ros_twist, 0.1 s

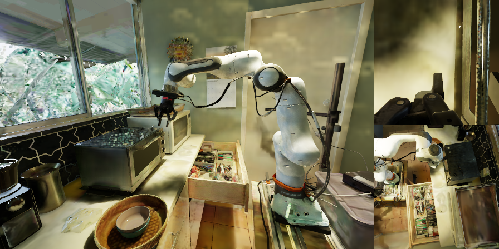R 634 47 317, 12 28 -95, 97 15 17, 43. Camera 202 768 495, 36 -91 -21, -93 -36 -4

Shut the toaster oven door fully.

finished: true
